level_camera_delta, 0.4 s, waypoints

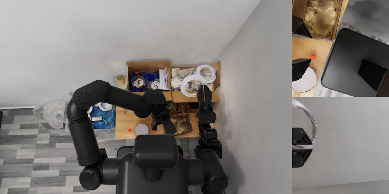R 266 811 311, -14 -47 87, 99 -10 10, 9. L 70 1047 162, 4 99 -16, -93 -2 -36, 45. Camera 1176, -1 95 31, 100 1 0

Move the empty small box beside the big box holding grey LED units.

R500500500500500500491 L534491506495522496485
